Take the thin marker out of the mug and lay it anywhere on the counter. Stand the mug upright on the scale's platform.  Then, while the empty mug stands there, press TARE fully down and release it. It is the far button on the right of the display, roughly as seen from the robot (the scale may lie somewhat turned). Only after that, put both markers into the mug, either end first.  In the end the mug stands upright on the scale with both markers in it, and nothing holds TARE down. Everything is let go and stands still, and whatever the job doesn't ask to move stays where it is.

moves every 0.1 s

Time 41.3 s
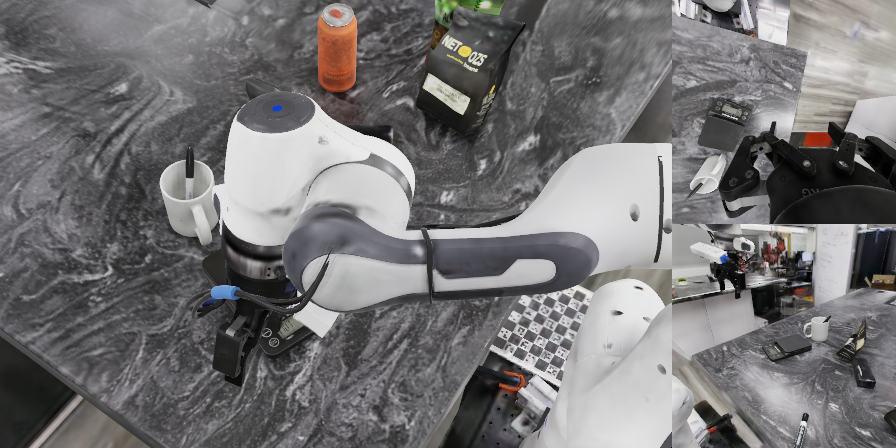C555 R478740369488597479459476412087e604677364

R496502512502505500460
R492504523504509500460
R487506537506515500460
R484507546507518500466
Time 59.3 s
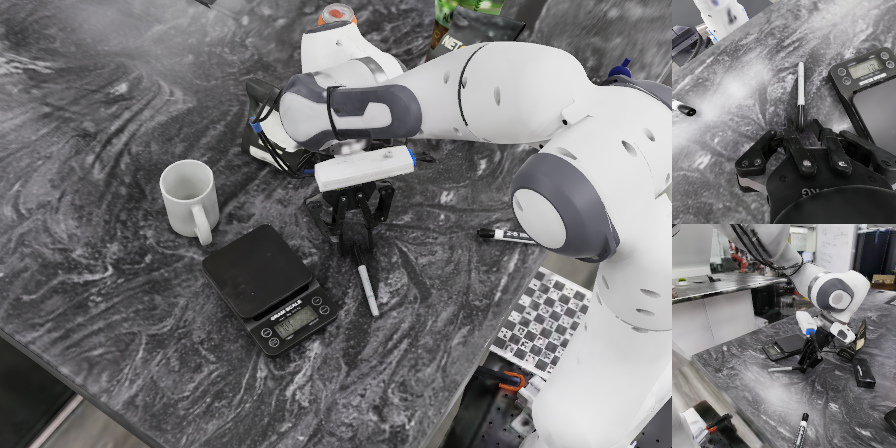C555 R510796445512588454403500474040e570680394

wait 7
R499486501
R498473503
R484460508503499501500
R470451513506498502500
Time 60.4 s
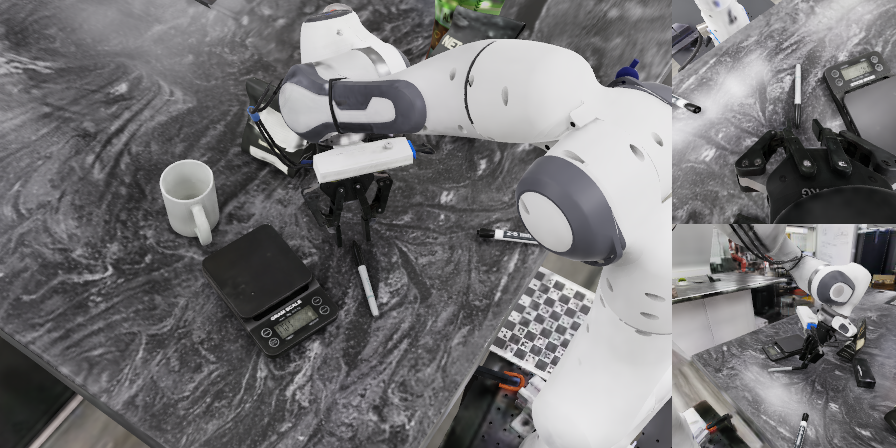C555 R508790447510590457404498473040e571680392

R456450516510497502500
R448452517511497501500
R450461517511498500500
R455469517511498499500
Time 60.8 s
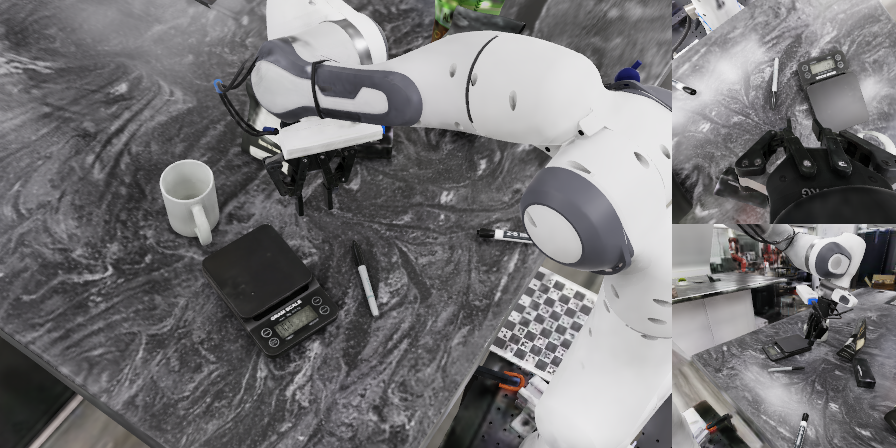C555 R493775451505595469405495470040e570679390

R460477519510498498500
R460483521510498498500
R457487523511499499500
R454490524512499500500
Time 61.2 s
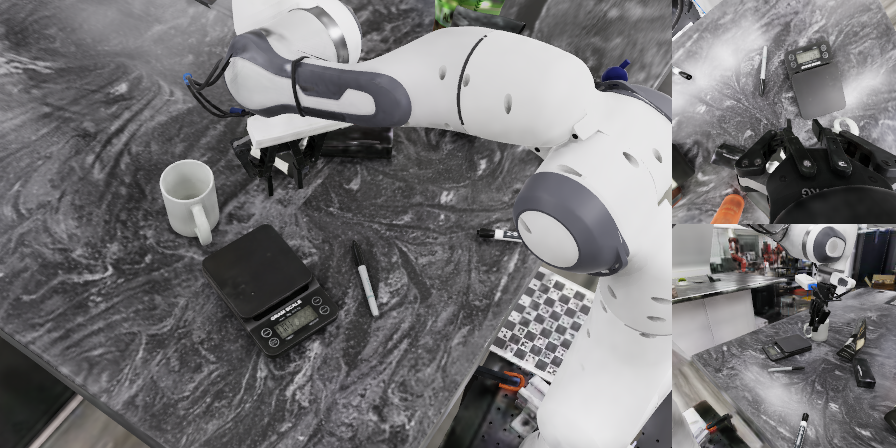C555 R482767454504598479406496466040e568680390

R451494525512499500500
R450497525511499500500
R452500525510499500500
R462503522507500499500
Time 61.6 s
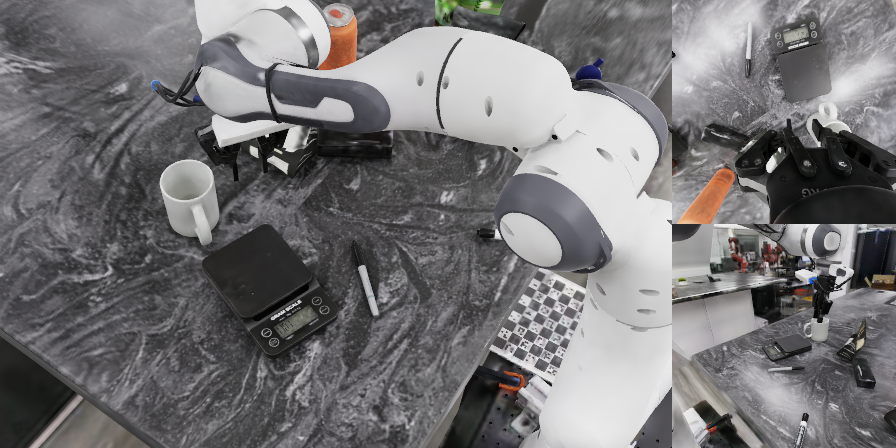C555 R469764458501599490407497463040e563682392

R467507520506501499500
R470509519506501499500
R472510518505501499500
R475510515505501499500
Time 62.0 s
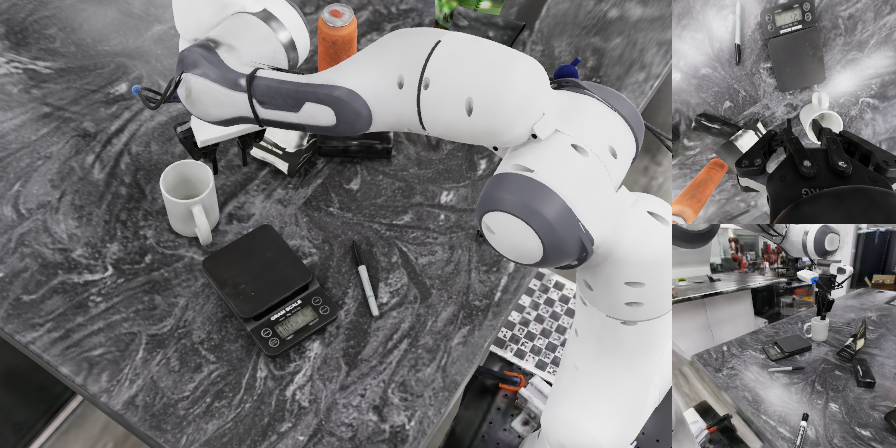C555 R462765461500600494408498462040e559684395

R478510514504501499500
R481509513504501499500
R483509512503501498500
R485508512503501498500
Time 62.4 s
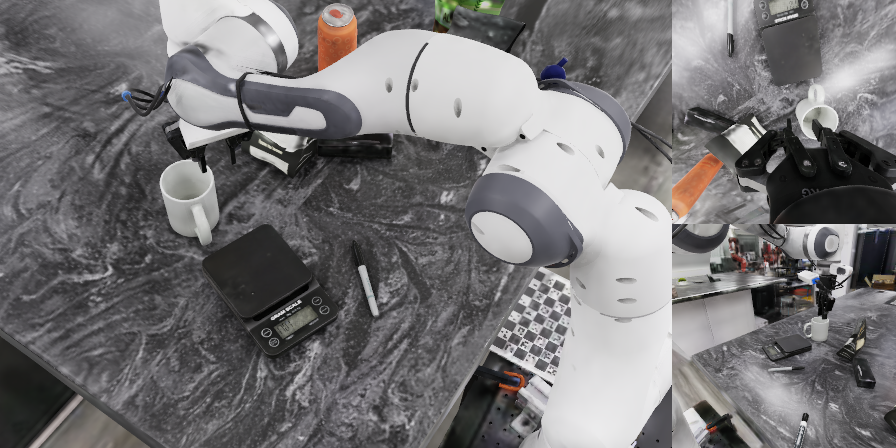C555 R458765463499600497408498461040e556686396

R485509511503502498500
R485509511503502499500
R488509510503502499500
R491508509502502498500
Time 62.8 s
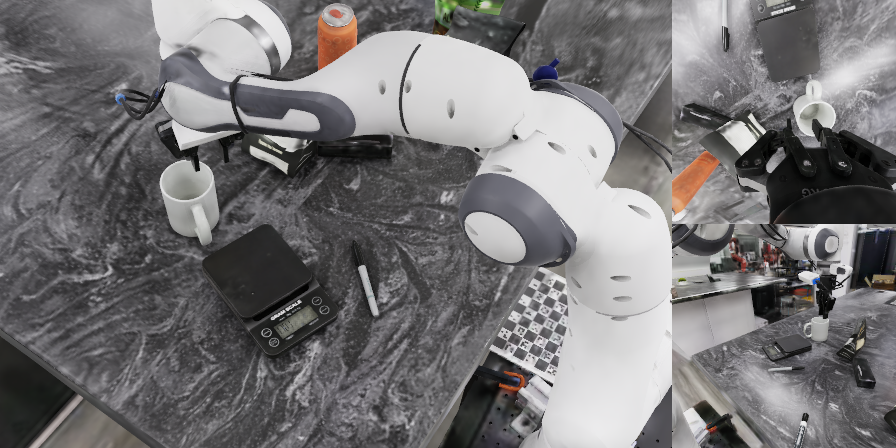C555 R455766464498600499408498461040e555687397

R493508508502502498500
R494507508501502498500
R495507507
R495507507
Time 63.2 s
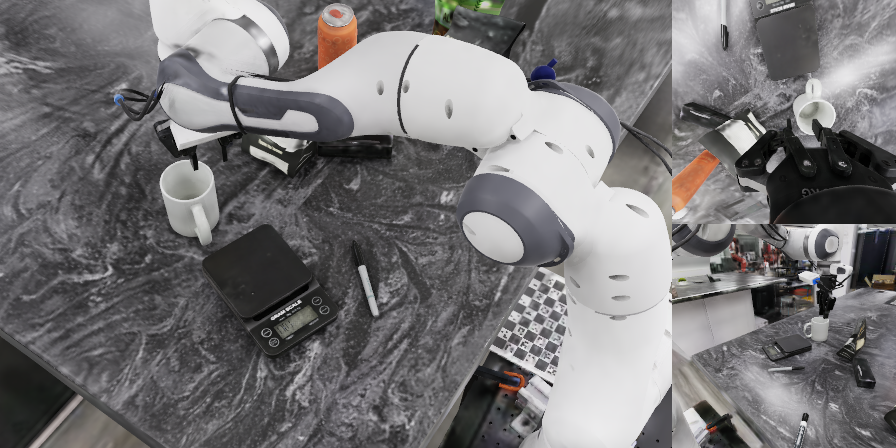C555 R455766465499600500408499461040e554687397

R496507506
R497506504
R499503503
hold
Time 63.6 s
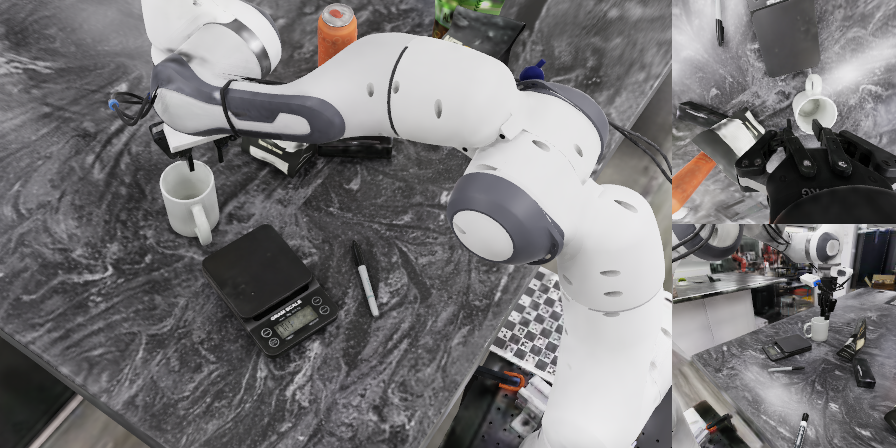C555 R453768466500600500407500462040e552689399

R503497500
R504497498
R504498497
R503499496
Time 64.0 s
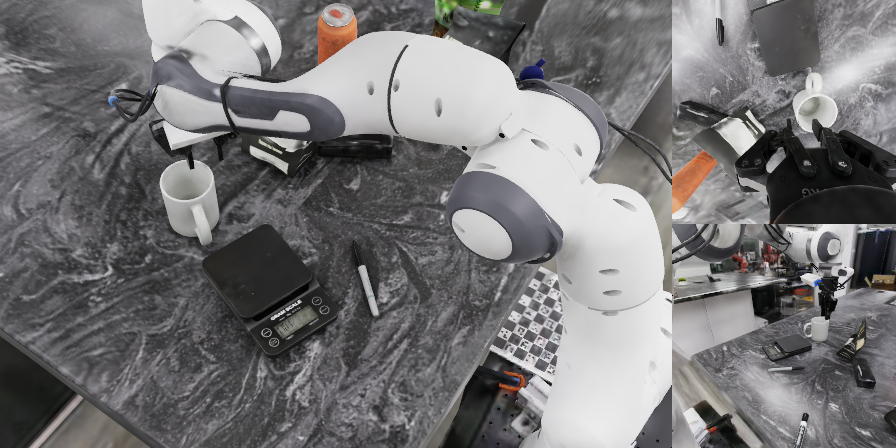C555 R453768467500600500407500462040e552689399

R503499497
R503499498
R502499499
R502498499
R502498499
R503508498
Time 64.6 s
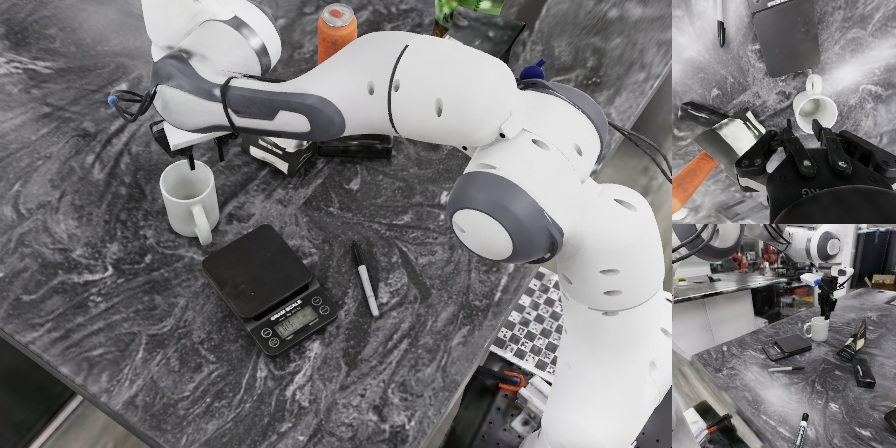C555 R453768466500600500407500462040e552689399

R503516497
R503518497
R502521498
R499521499
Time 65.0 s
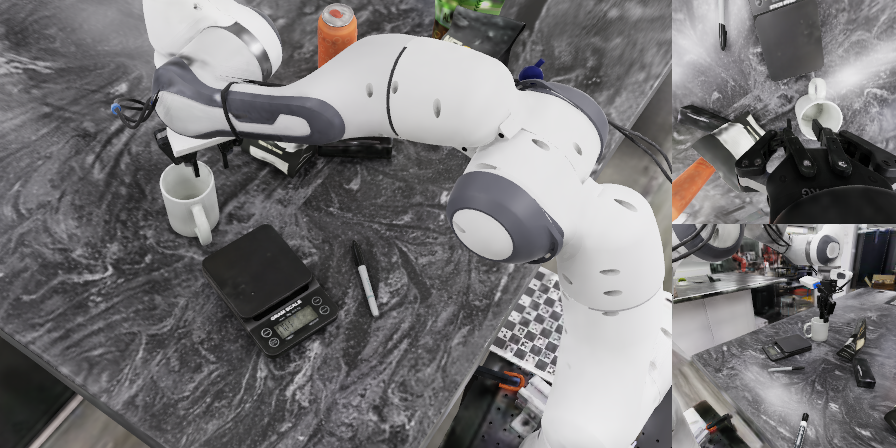C555 R455771465502600498407501462040e552689399

R498521501
R497518501502500502500
R496516502502500502500
R496516502502500503500
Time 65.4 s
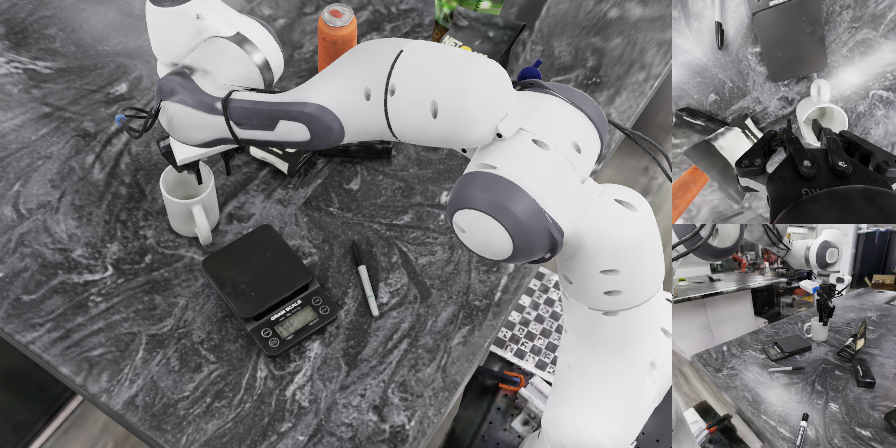C555 R455775464502600498407501462040e552689399

R495516503502500503500
R496517502502500502500
R496517502
R495514503502500502500
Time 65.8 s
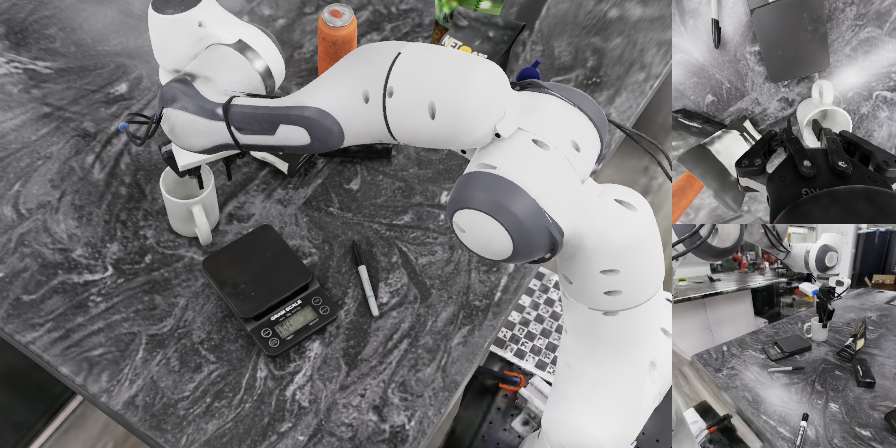C555 R456777464502600498407501462040e552689399

R495511504502500502500
R494509504502500502500
R494509504502500503500
R494508504502500503500
R494508504502500502500
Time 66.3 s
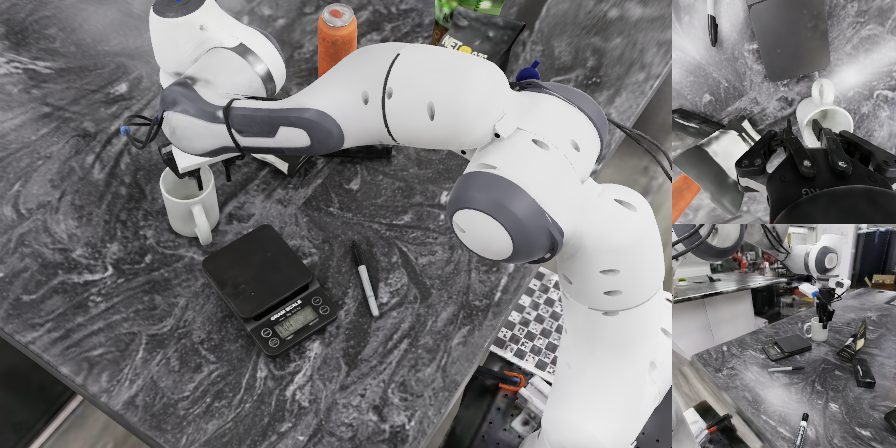C555 R455778465501600499407501462040e552689399

R496507503
R497505502
R498503501
hold
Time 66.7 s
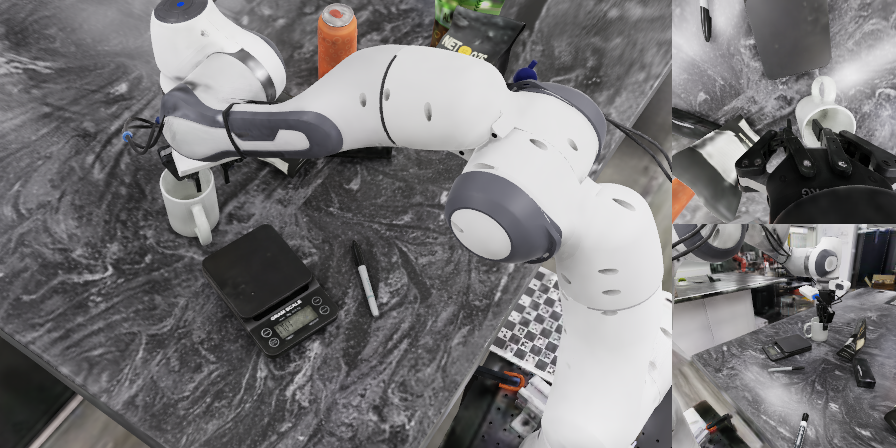C555 R454780465500600500407500462040e552689399

hold
hold
hold
hold
hold
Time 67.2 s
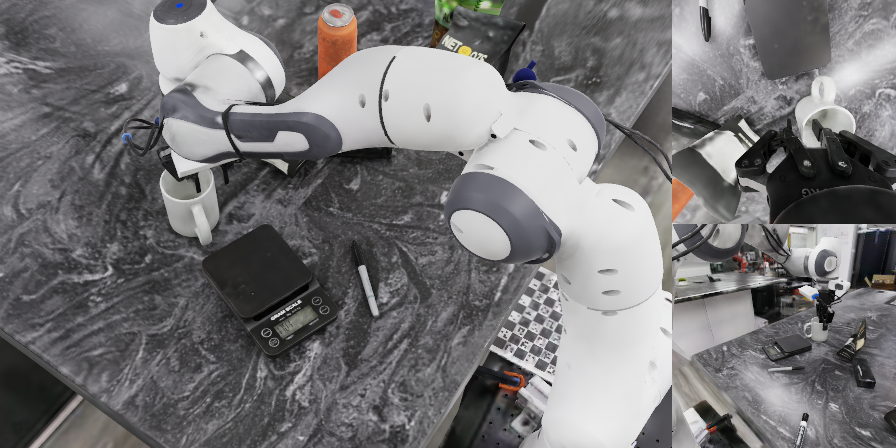C555 R454780465500600500407500462040e552689399

hold
R500499500500500500460
R500499500500500500460
R500499500500500500464
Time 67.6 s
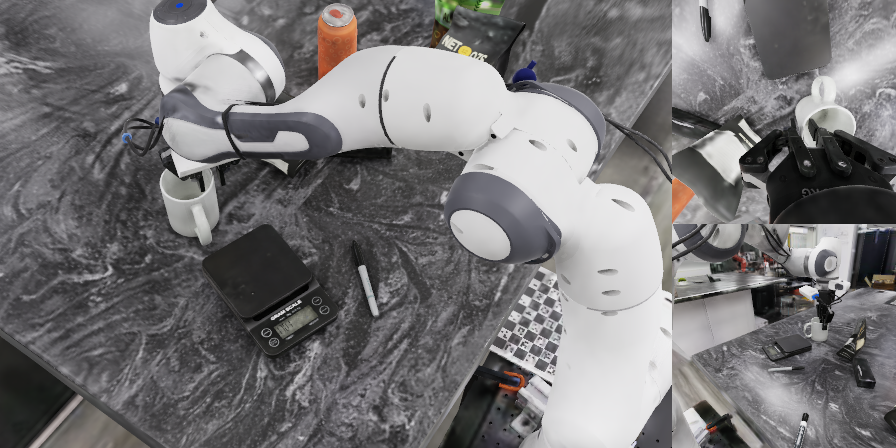C555 R454780465500600500407500462023e552689399

R500499500500500500473
R500499500500500500482
R500499500500500500490
R501499500500500500493
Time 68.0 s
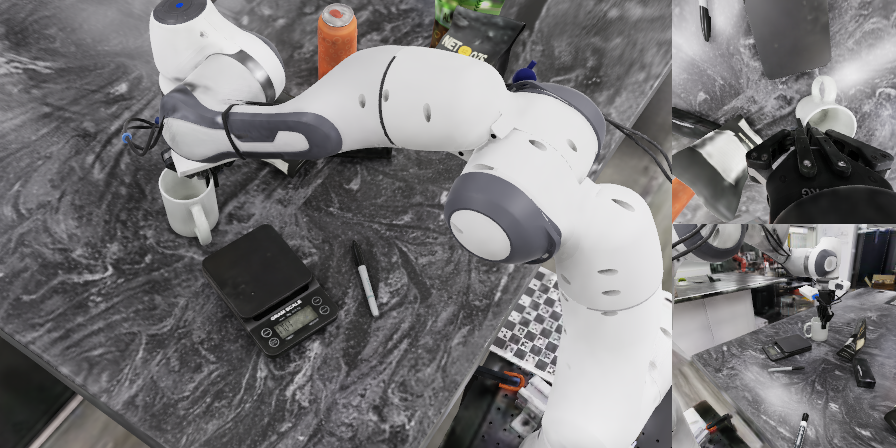C555 R454780465500600500407500462007e552689399

R501499500500500500493
R501499500500500500493
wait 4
R502487498
R503475497
R515464485
R526456473
R534458464
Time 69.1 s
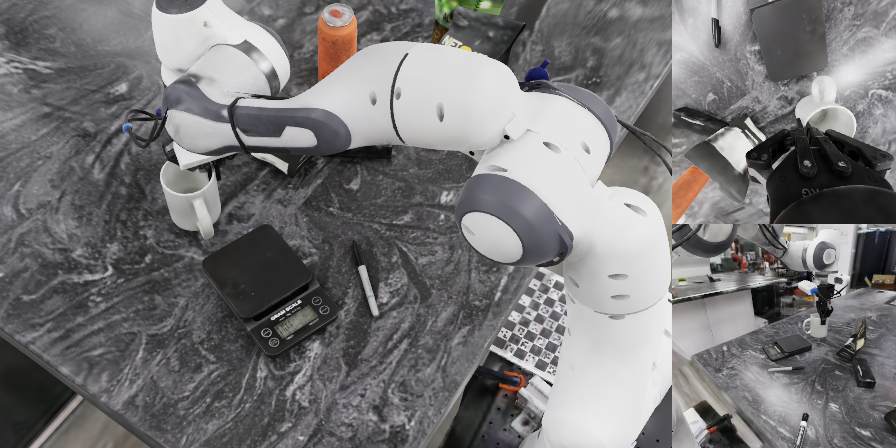C555 R457773463500600501407500462007e555686396

R539465458
R539475458
R541485456
R540491456
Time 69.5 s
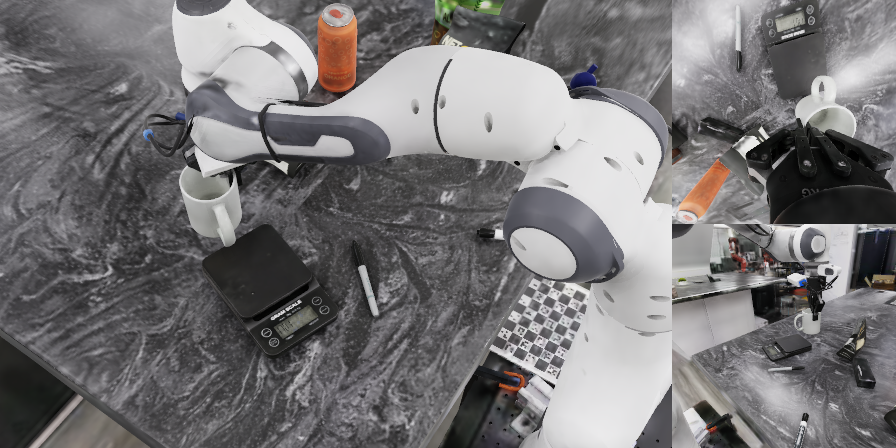C555 R466766454501600502408502462007e565680388

R537494458
R527495467
R522497471
R517498475499500503493
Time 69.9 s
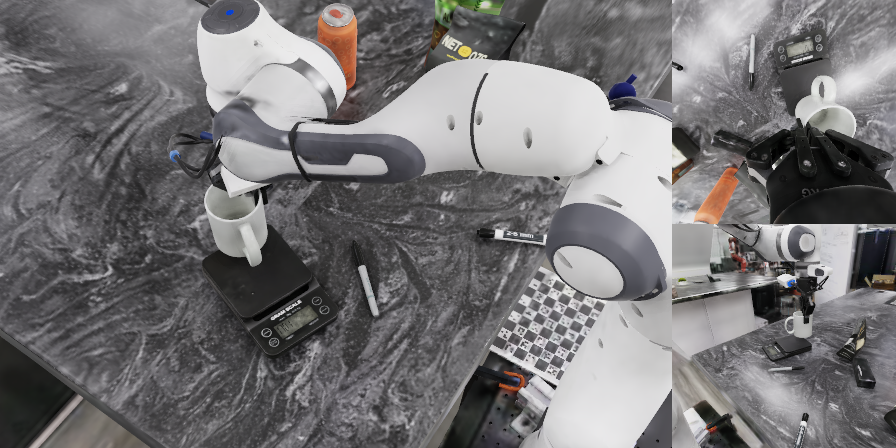C555 R475765446503600501408503462007e573677381

R513500478499500503493
R510500480499500504493
R507499482499500504493
R505497484500500504493
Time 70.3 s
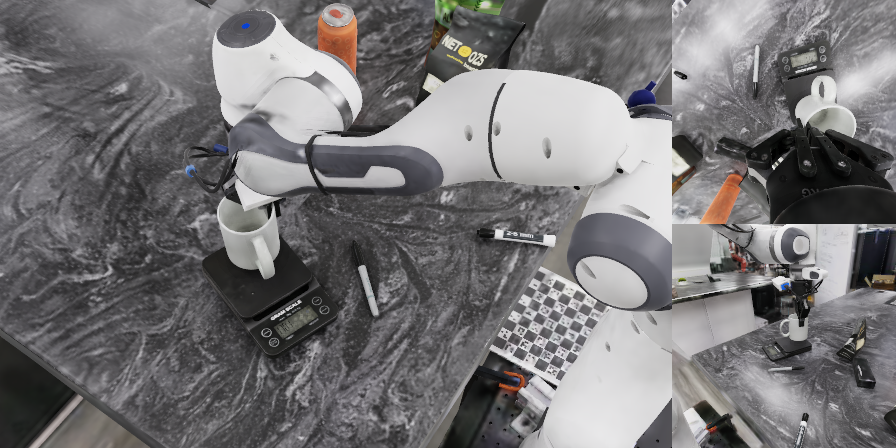C555 R480767442503600500408503462007e577676378

R504496485500500504493
R503496486500500504493
R502496486500501503493
R501496487499501503493
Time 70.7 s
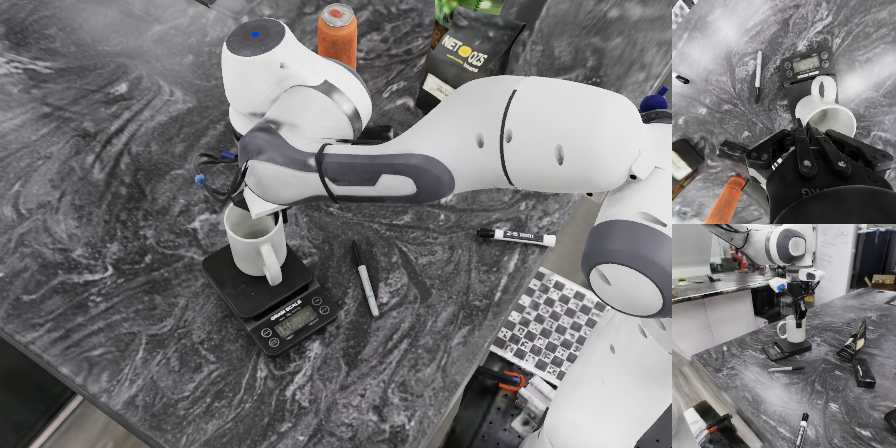C555 R482768439503600500408503462007e580676376

R498495490499500503493
R496495492500500504493
R495494493500500504493
R495494493500500504493
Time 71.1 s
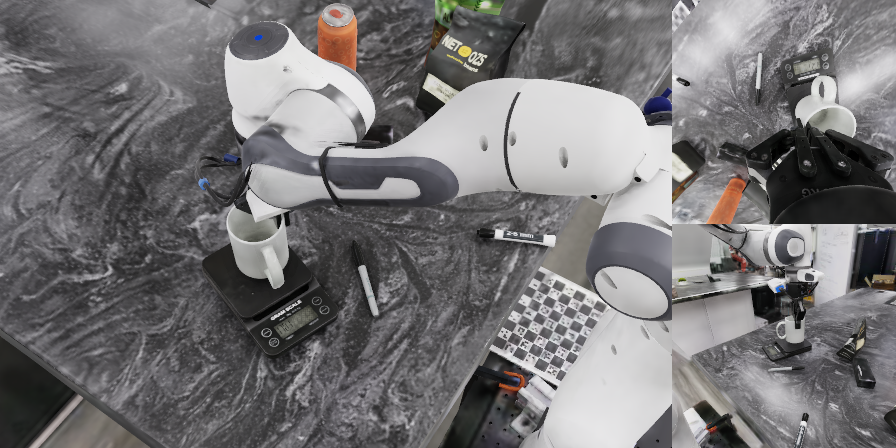C555 R483768438503600500408503462007e580676376

R495494493499500503493
R496494495
R498496497
R499498500
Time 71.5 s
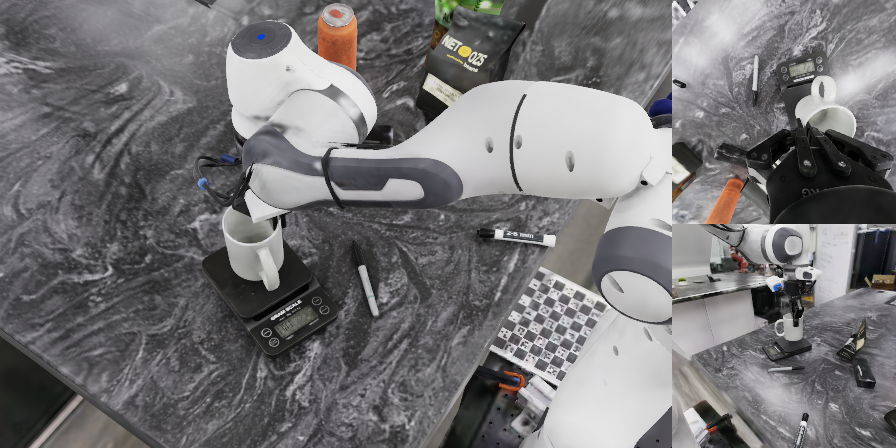C555 R481766437500600500407500462007e581676375

hold
R500501502
R500501502
hold
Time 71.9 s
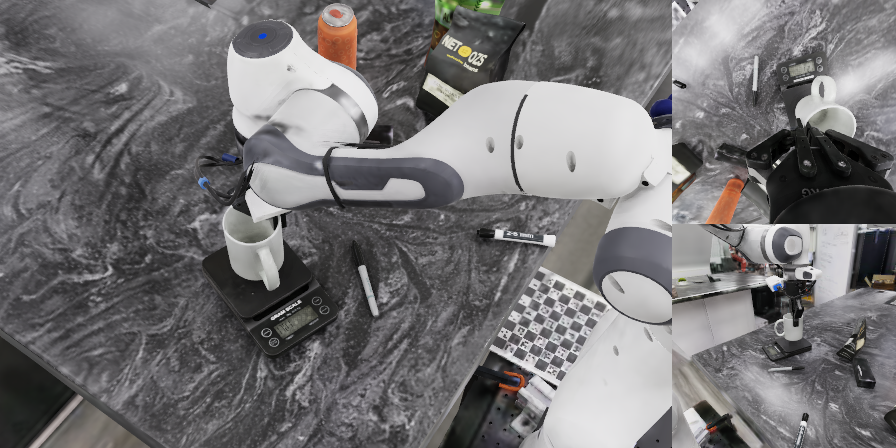C555 R482766437500600500407500462007e582675375

hold
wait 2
R499506501
R499510501
R499514501
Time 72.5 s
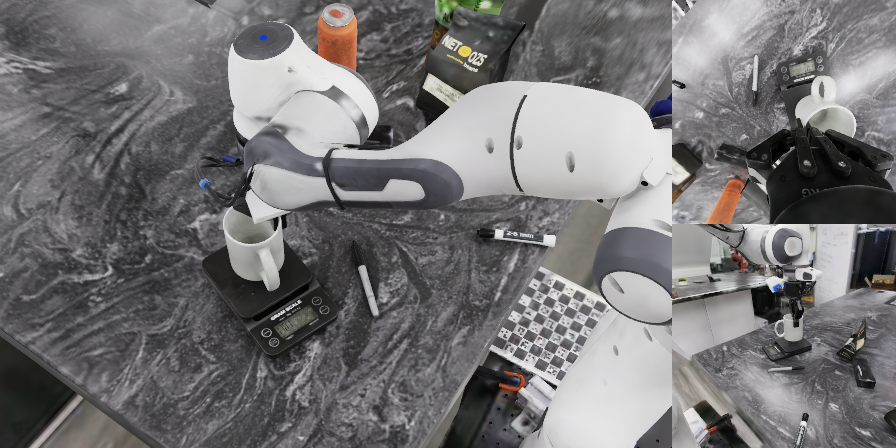C555 R482767437500600500407500463007e581676375

R499513501
R499512501
R499511502
R499511502
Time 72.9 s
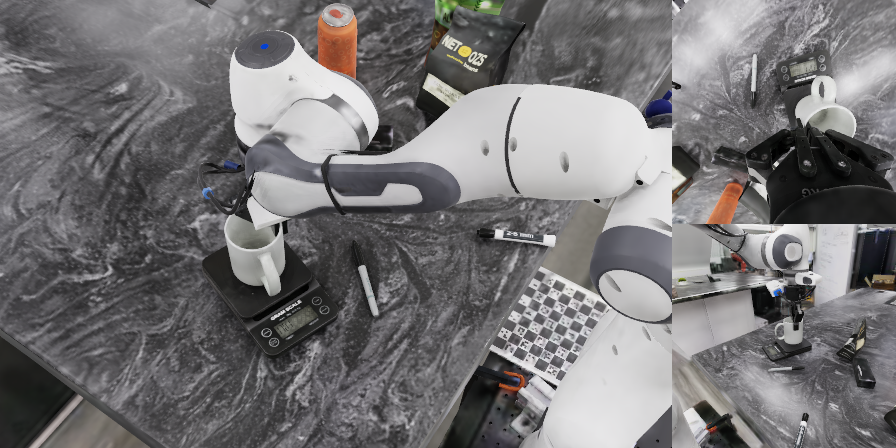C555 R482770437500600500407500463007e581676375

R498511502
R498509501
R498506501
R498504501
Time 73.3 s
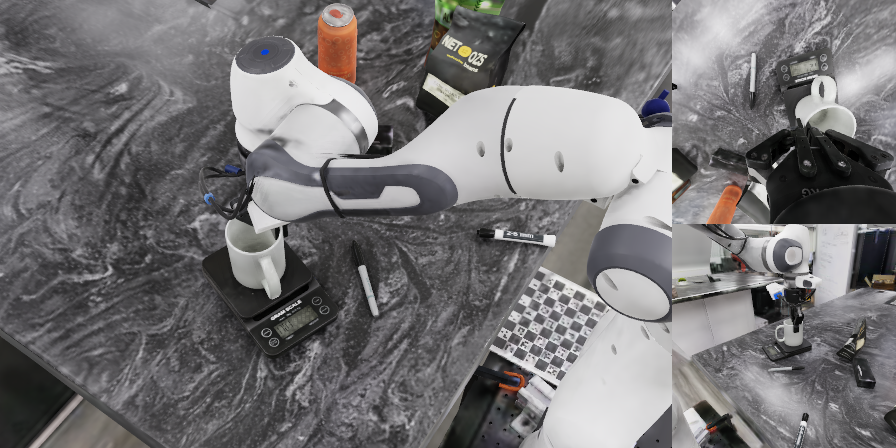C555 R482773437500600500407500463007e580676375

R498502501
R498502501
R499502501
R499501501
hold
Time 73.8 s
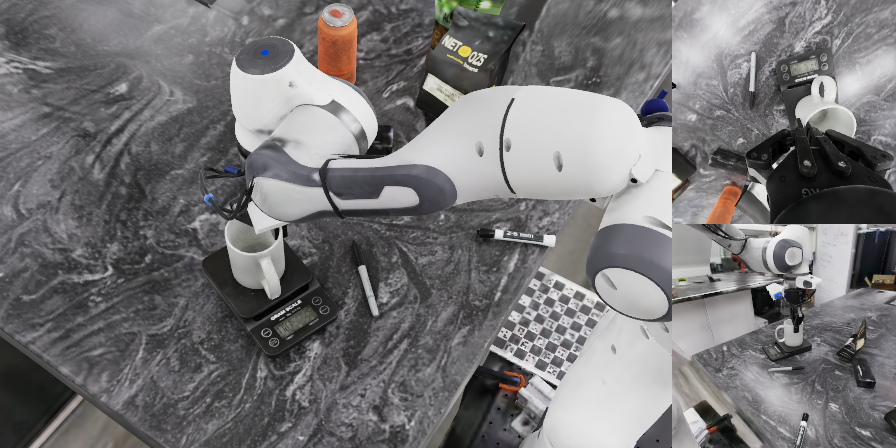C555 R482773437500600500407500462007e580676375

hold
R499501501500500500533
R499501501500500500533
R499501500500500500531
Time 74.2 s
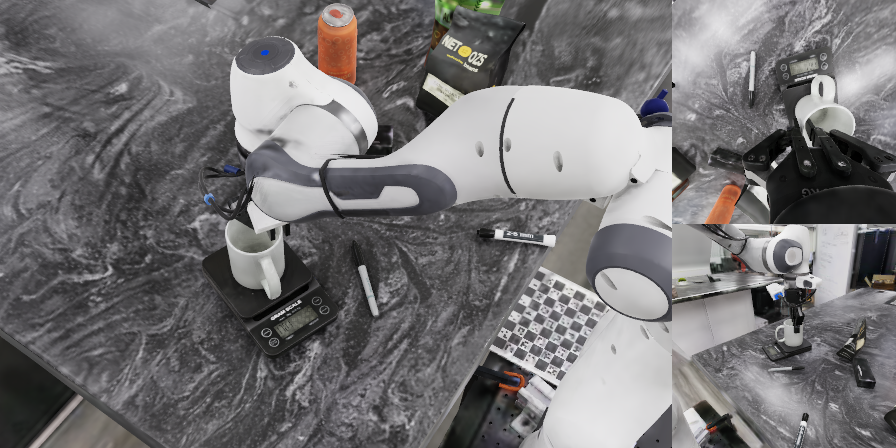C555 R481773437500600500408500462022e580676375

R500501500500500500522
R500501500500500499514
R500501500500500499505
hold
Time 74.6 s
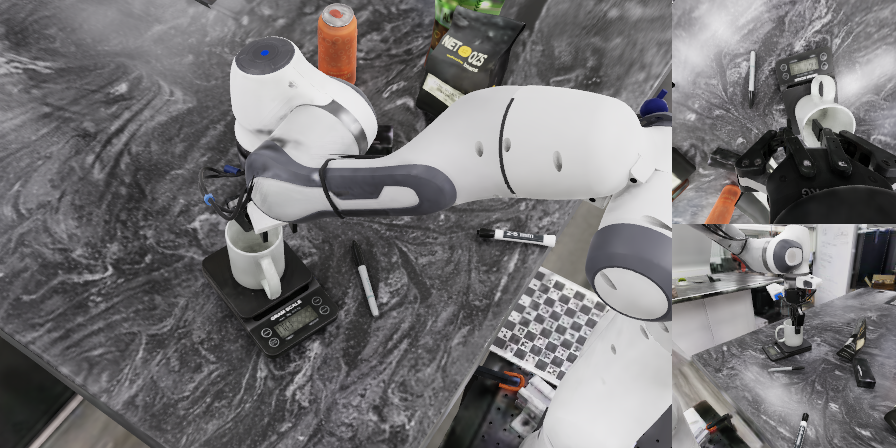C555 R481773437500600500408500462040e580676376

hold
hold
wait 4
R502486499
R502472499
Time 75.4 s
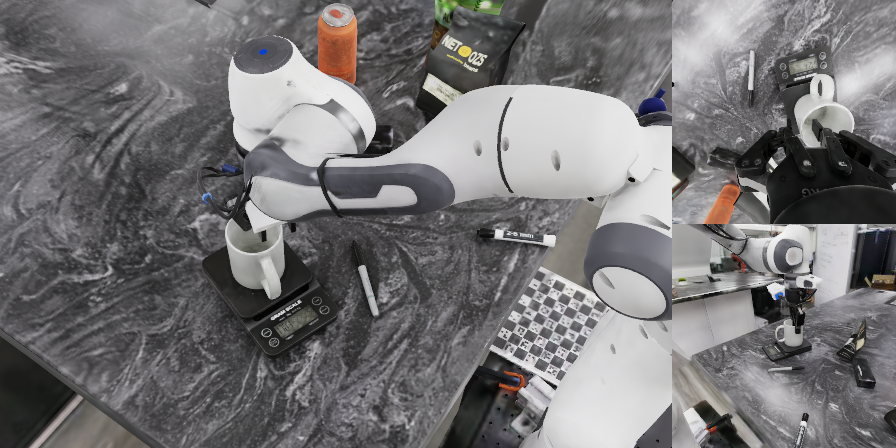C555 R481772437500600500408500462040e580676375

R509454495504498501500
R518441491508496502500
R532452482511494503500
R544468474512492503500
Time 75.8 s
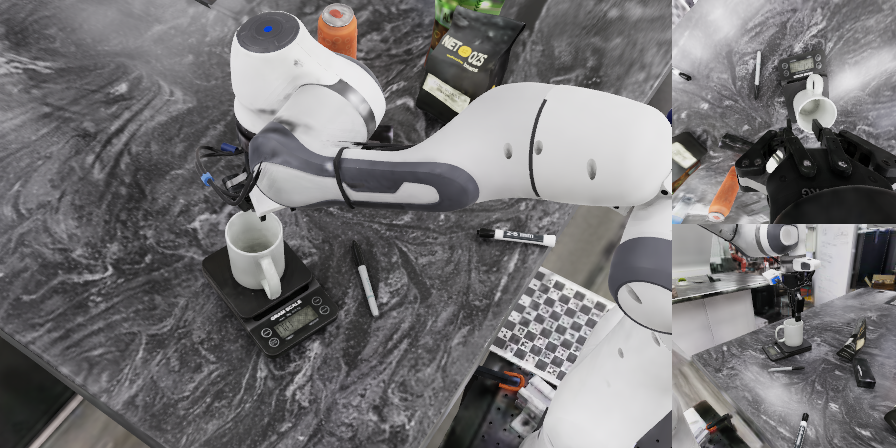C555 R482758437497600507409500459040e586675371

R547486473511493503500
R545513476511493503500
R537532482512493504500
R528540487512493504500
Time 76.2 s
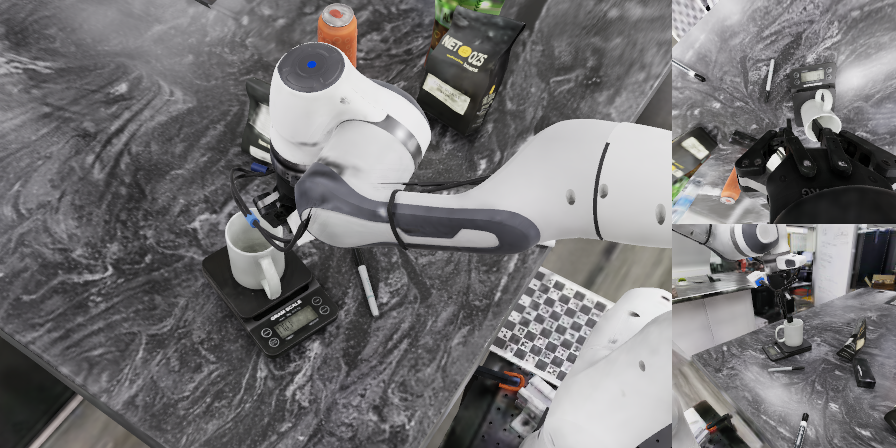C555 R492759431495599516412503453040e598676361

R523546490513492505500
R519547492514492506500
R517544492514492506500
R515531493511494505500
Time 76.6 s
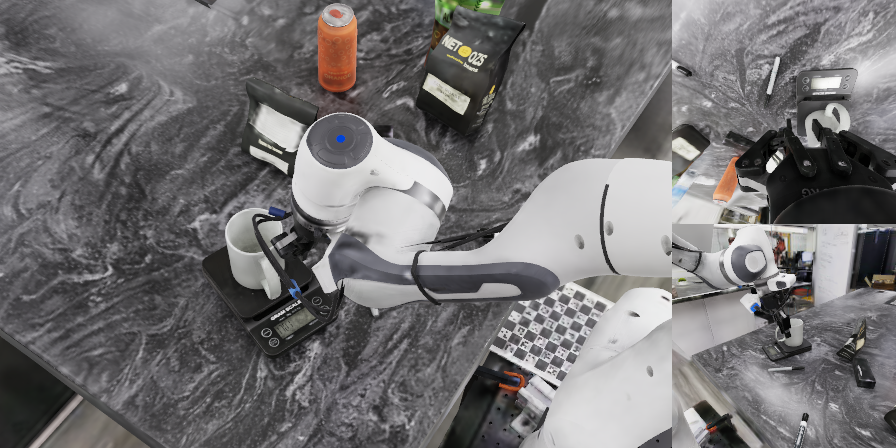C555 R495772429490596527416506446040e603678357

R514526494509496505500
R512521496508497505500
R511520498508498505500
R511518499507499504500
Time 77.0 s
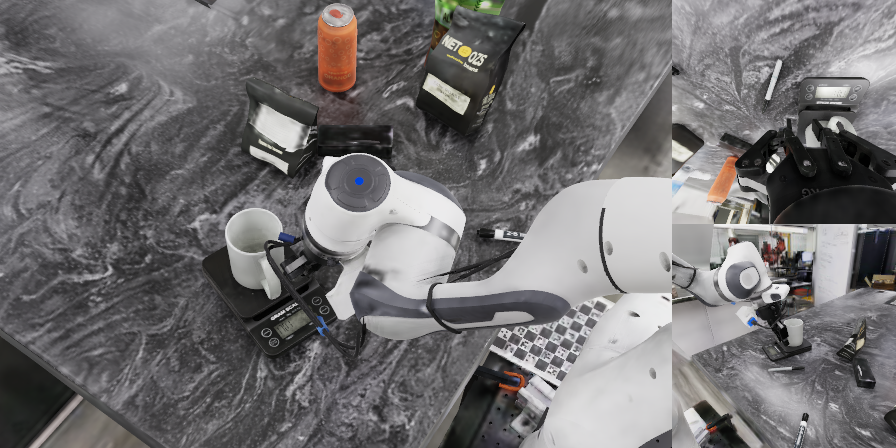C555 R496779428486594532419508442040e604678355

R510515499507499504500
R509512500506500504500
R509510500505500504500
R509509500505500504500
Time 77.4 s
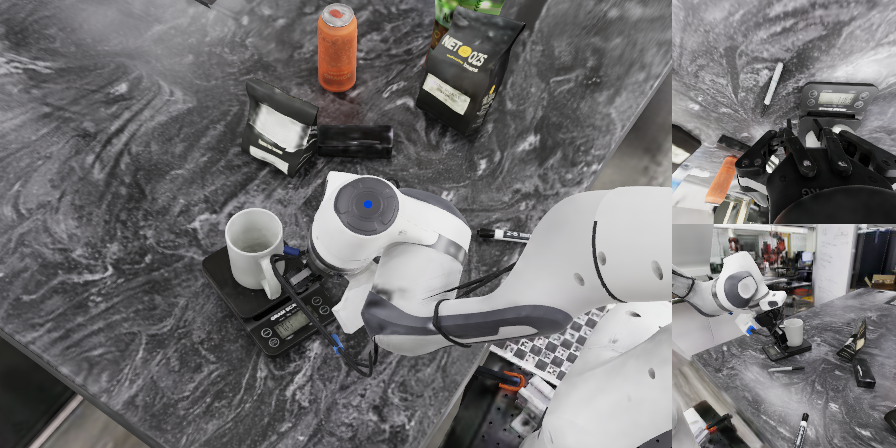C555 R497784427484592535420508441040e604678354

R508508500505500503500
R508508500505500503500
R507505500504501503500
R507503500503501503500
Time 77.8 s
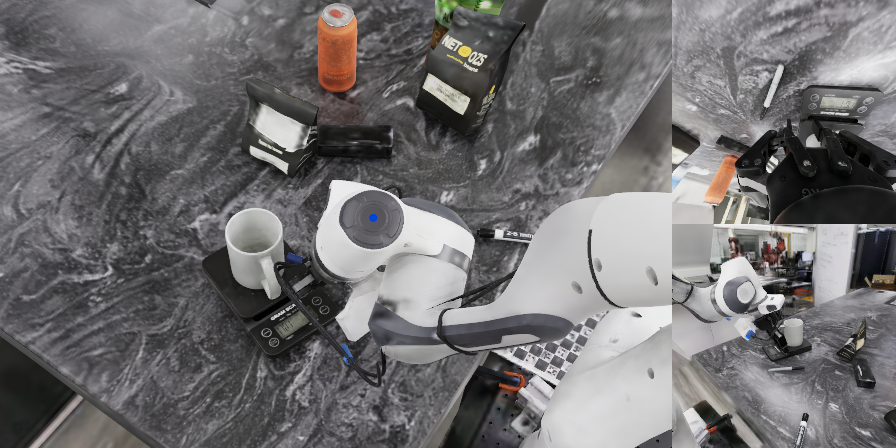C555 R497786427483592537420509440040e603679354

R507500501503501503500
R506499501503501503500
R506499501503501503500
R506499501502501502500
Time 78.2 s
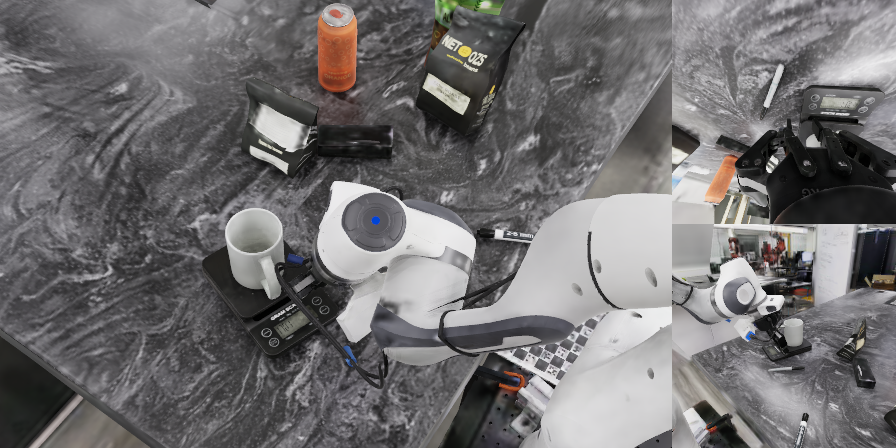C555 R497786427482591537420509441040e603679353

R507499500
R505499500
R503498500
hold
